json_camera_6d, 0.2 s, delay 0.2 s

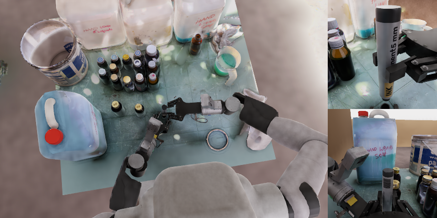R 5 6 983, -100 7 -2, -7 -97 24, 19. L -2 34 1101, 38 -67 64, 90 41 -10, 39. Camera 1099, 0 -24 -97
{"right": {"position": [0.005, 0.006, 0.983], "rotation": [0.000, -0.243, -0.970, -0.074, -0.967, 0.242], "gripper": 0.019}, "left": {"position": [-0.002, 0.034, 1.101], "rotation": [0.198, -0.620, -0.759, 0.905, 0.414, -0.102], "gripper": 0.039}}

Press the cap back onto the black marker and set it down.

{"right": {"position": [0.005, 0.006, 0.983], "rotation": [0.000, -0.243, -0.970, -0.074, -0.967, 0.242], "gripper": 0.000}, "left": {"position": [-0.001, 0.035, 1.103], "rotation": [0.198, -0.624, -0.756, 0.904, 0.415, -0.106], "gripper": 0.034}}
